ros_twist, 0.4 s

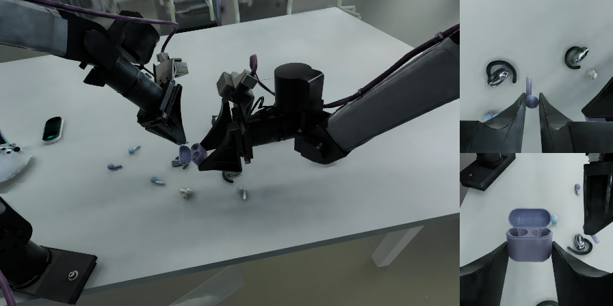R 221 139 102, -34 94 -4, 94 34 2, 46. L 286 214 85, 27 -44 -86, -21 -90 39, 14. Camera -85 -7 427, 68 21 -70, 19 -98 -10

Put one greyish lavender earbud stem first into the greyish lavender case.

right_twist: {linear: {x: 0.000, y: 0.000, z: 0.000}, angular: {x: 0.00, y: 0.00, z: 0.00}}
right_gripper: {position: 0.026}
left_twist: {linear: {x: -0.174, y: -0.050, z: 0.158}, angular: {x: 0.05, y: 1.11, z: 0.30}}
left_gripper: {position: 0.009}
